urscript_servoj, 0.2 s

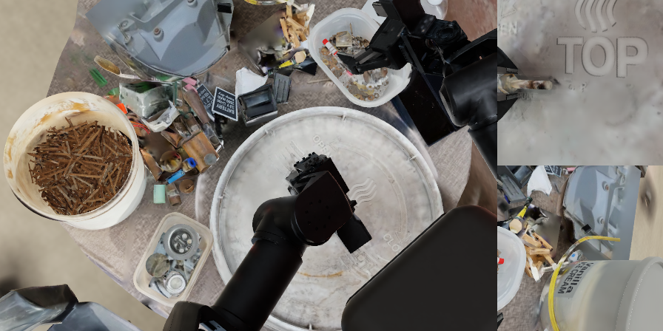R joints 12 -11 -15 -115 7 48 36, 449 -340 167, 76 21 -62, 26 -97 -1, 107. L joints -30 1 -78 -70 -88 -18 -63, 327 -135 31, 33 -12 -94, 11 99 -9, 20. Camera 187 114 1202, 18 -15 -97, -64 -77 0
servoj([0.2015, -0.1897, -0.2689, -1.9984, 0.1284, 0.8303, 0.6282]) # right
rq_move(0) # right
servoj([-0.5174, 0.0140, -1.3602, -1.2155, -1.5321, -0.3171, -1.1005]) # left
rq_move(207) # left

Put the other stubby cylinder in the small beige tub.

servoj([-0.5100, 0.0340, -1.3406, -1.2598, -1.5138, -0.3107, -1.1417]) # left
rq_move(242) # left
